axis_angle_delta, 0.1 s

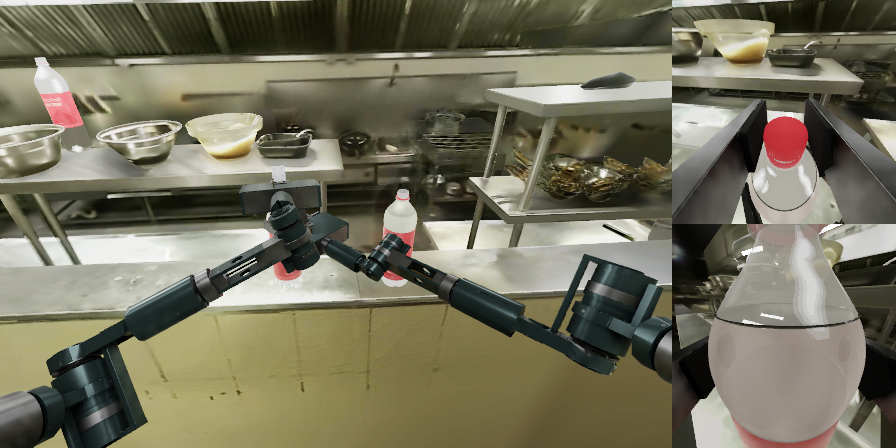R 782 130 193, 70 71 0, 71 -70 -1, 78. L 784 128 281, 95 18 -25, 19 -98 0, 29. Base. Head 0 31. Camera 98 0 592, 86 0 -52, -1 -100 -1

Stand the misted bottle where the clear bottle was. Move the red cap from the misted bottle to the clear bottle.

right gripper: 6.3
left position: 0.0 0.3 -0.3; rotation: 0.00 0.04 -1.00 11.5; gripper: 1.8
head: 0.0 -0.1
